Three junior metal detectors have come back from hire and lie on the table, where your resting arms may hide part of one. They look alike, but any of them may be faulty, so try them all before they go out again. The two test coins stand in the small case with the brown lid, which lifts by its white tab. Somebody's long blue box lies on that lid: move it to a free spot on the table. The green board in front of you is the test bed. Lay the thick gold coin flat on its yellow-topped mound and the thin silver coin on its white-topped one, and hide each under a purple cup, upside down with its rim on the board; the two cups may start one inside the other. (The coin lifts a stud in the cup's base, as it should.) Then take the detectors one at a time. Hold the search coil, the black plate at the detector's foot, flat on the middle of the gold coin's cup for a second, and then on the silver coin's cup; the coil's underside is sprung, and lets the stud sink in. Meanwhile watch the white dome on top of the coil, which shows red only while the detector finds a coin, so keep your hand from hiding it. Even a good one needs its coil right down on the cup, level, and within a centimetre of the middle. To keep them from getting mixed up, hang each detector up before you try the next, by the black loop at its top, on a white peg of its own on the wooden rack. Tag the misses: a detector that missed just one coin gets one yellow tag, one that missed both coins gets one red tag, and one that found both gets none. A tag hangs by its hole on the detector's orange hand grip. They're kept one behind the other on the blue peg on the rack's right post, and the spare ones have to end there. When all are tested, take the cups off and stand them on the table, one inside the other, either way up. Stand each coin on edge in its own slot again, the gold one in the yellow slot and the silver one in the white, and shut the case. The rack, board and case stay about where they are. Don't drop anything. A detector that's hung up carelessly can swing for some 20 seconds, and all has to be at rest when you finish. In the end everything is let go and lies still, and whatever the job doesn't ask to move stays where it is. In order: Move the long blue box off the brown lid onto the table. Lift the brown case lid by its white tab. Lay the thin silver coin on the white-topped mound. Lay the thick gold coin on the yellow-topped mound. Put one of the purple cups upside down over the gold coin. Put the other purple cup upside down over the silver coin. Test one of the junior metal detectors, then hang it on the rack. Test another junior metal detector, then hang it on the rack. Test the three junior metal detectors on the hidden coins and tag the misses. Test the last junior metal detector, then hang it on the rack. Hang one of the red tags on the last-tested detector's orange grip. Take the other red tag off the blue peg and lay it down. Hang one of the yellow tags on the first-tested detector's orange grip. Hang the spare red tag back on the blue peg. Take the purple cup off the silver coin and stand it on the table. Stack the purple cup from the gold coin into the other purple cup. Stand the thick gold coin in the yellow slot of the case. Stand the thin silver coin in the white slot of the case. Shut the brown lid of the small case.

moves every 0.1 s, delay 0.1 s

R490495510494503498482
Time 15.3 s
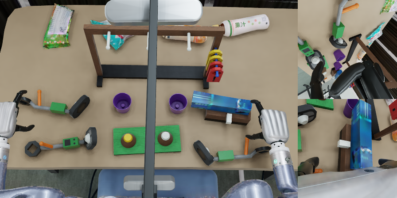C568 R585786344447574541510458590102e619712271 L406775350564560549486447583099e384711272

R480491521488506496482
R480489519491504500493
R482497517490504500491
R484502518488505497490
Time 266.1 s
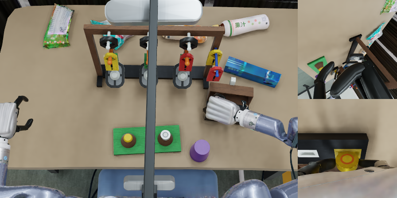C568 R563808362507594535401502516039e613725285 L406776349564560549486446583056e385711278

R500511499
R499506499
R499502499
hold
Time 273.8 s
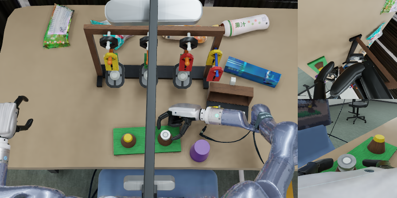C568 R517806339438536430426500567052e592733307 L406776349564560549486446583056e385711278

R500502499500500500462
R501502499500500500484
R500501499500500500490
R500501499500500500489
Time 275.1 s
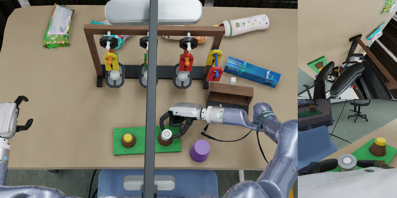C568 R519802339440540431424499565032e596728307 L406776349564560549486446583056e385711278

R525494508516495493490
R524494507516494494490
R525494508515494494490
R525494507515495494490
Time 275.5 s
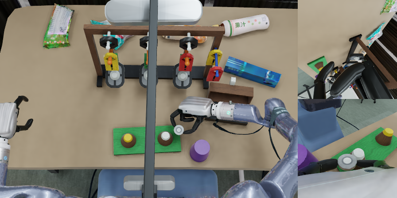C568 R530800342451561438419493558032e602721305 L406776349564560549486446583056e385711278

R525494508516495494490
R525496508516495493490
R524496508516494493490
R524496507515494494490
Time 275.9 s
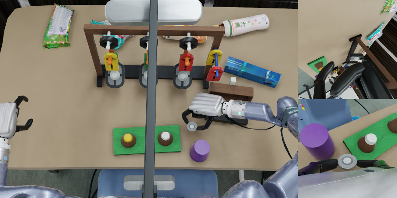C568 R541800345463579451413490549032e607716301 L406776349564560549486446583056e385711278

R524497508515495494490
R524498508516495494490e511498484
R524499508516495493490e510499484
R524499508516495493490
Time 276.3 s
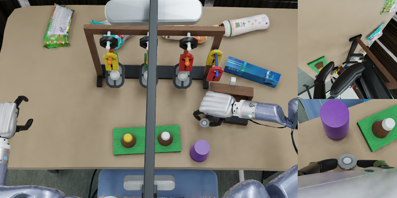C568 R551800348476592468409489539032e611714296 L406776349564560549486446583056e385711278

R524500509515495493490
R524501508515495493490
R524502509516495493490
R524502509516495493490
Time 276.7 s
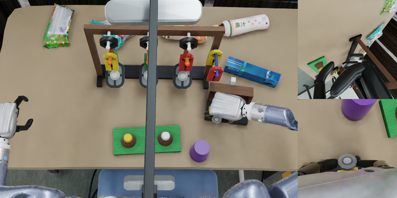C568 R562801351489599489405493529032e613714291 L406776349564560549486446583056e385711278

R523503509515496494490
R523503509515496494490
R521503508514496494490
R517502507512496495490
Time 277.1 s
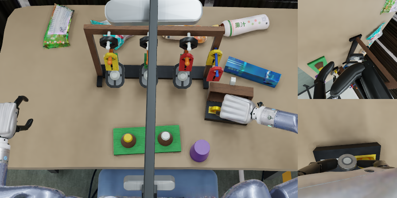C568 R573804355501599512402498522032e615717286 L406776349564560549486446583056e385711278

R512502505510497497490
R505500503505499499490
R504499502504499499490
R505499504505498499490
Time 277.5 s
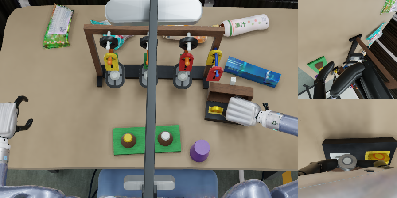C568 R578805357506597524402502518032e615720284 L406776349564560549486446583056e385711278

R506500503505498499490
R503499503504499499490
R503499503504499500490
R503499504504499499490
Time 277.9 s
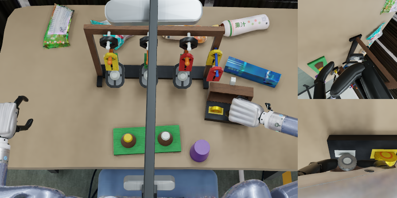C568 R581806358508595530401504516032e615721283 L406776349564560549486446583056e385711278

R503499503504499499490
R502498503503499500490
hold
R497497502
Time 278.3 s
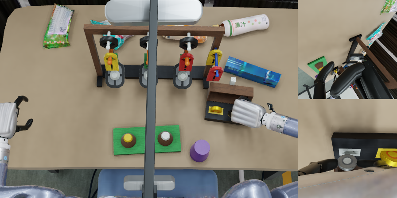C568 R584806359510594534401505516032e614722283 L406776349564560549486446583056e385711278

R496497502
R496497502
R497498501
R499499501
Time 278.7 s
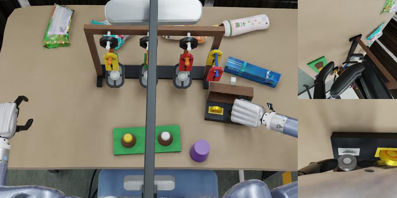C568 R583806359509594534401504515032e614723283 L406776349564560549486446583056e385711278

hold
hold
hold
hold
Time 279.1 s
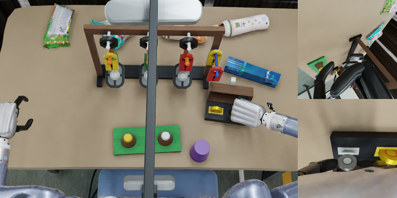C568 R583806359509594534401504515032e614723283 L406776349564560549486446583056e385711278

R499504499
R499508499
R500509499
R500506498
R500506498
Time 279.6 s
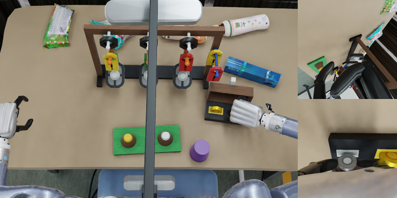C568 R583808359509593535401504515032e613725284 L406776349564560549486446583056e385711278

R501507499
R501508499
R500508499
R500506498
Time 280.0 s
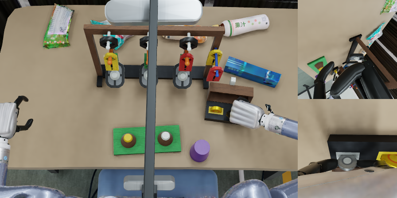C568 R583810359509593535401504515032e612726285 L406776349564560549486446583056e385711278

R500503498
R500502499
R500502499
R500502499
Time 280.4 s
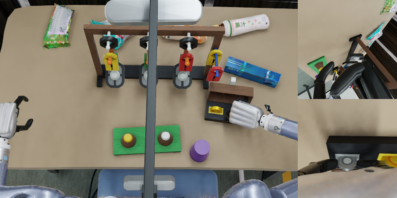C568 R583811359509593535401504515032e611727285 L406776349564560549486446583056e385711278

R501501498
R500501498
hold
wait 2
R500501499500499500524
